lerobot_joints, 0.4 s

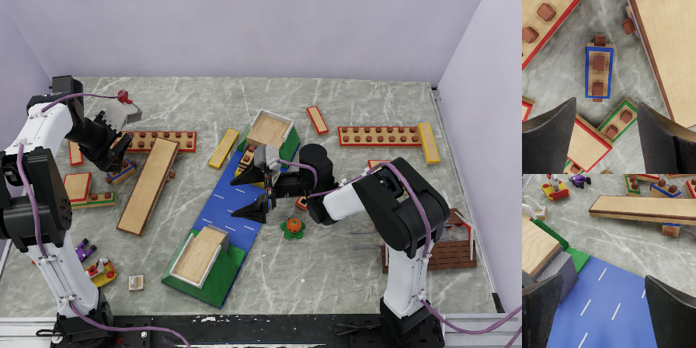R joints 31 111 42 57 -61 -8, 279 32 114, -3 100 -8, 100 3 0, 78. L joints 8 109 84 -54 23 52, 395 329 90, 27 -35 -89, -72 -69 5, 57. Camera -189 9 974, 52 -4 -85, -2 -100 3
{"right_j1.pos": 30.7, "right_j2.pos": 110.7, "right_j3.pos": 42.4, "right_j4.pos": 57.4, "right_j5.pos": -60.9, "right_j6.pos": -8.3, "right_grip.pos": 90, "left_j1.pos": 7.9, "left_j2.pos": 109.4, "left_j3.pos": 84.3, "left_j4.pos": -54.0, "left_j5.pos": 22.8, "left_j6.pos": 52.2, "left_grip.pos": 66}

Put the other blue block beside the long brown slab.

{"right_j1.pos": 30.7, "right_j2.pos": 110.7, "right_j3.pos": 42.4, "right_j4.pos": 57.4, "right_j5.pos": -60.9, "right_j6.pos": -8.3, "right_grip.pos": 90, "left_j1.pos": 10.9, "left_j2.pos": 108.4, "left_j3.pos": 80.5, "left_j4.pos": -50.1, "left_j5.pos": 26.7, "left_j6.pos": 58.7, "left_grip.pos": 66}
